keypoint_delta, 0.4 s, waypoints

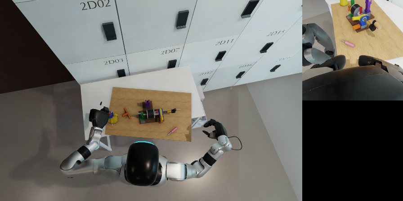R 315 1023 226, -79 58 21, 30 6 95, 21, tips -26 71 135, -26 98 126, -55 42 57. L -277 997 299, -29 87 40, 54 -19 82, 29, tips 27 63 128, 32 101 127, 56 43 50. Camera 1181, 1 93 36, 100 -1 0

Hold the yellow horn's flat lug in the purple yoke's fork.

R500500499498500495502501507t500501500i500499500 L524520471497458544480455572t500501500i500499500
